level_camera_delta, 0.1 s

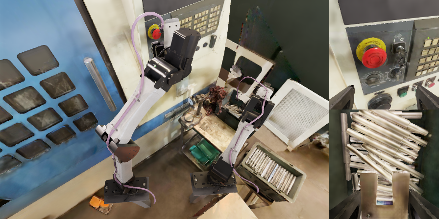R 495 925 609, -15 97 19, 73 -2 68, 48. L -6 358 532, -25 17 95, 97 0 25, 66. Camera 1046, -2 83 56, 100 3 0

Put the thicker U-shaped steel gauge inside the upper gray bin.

R495493508506500505457 L500500500500500500501
